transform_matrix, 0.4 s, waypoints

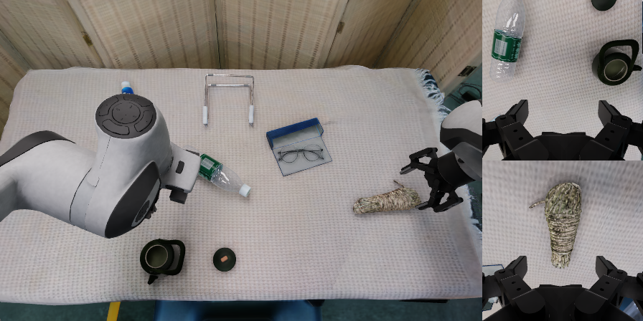R 462 -429 120, -8 33 -94, -97 -25 -1, 85. L 395 175 220, 4 14 -99, -98 19 -2, 85. Camera 190 -19 858, 41 3 -91, 6 -100 0
right matrix: 0.241 -0.967 -0.079 0.462 -0.908 -0.254 0.333 -0.429 -0.342 -0.008 -0.940 0.120; gripper: 0.085
left matrix: -0.181 -0.983 0.042 0.395 -0.973 0.185 0.138 0.175 -0.143 -0.015 -0.990 0.220; gripper: 0.085

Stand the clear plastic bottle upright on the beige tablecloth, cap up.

right matrix: 0.239 -0.967 -0.087 0.461 -0.909 -0.255 0.330 -0.430 -0.341 0.001 -0.940 0.159
left matrix: -0.262 -0.962 0.075 0.430 -0.942 0.272 0.197 0.140 -0.210 -0.019 -0.977 0.186
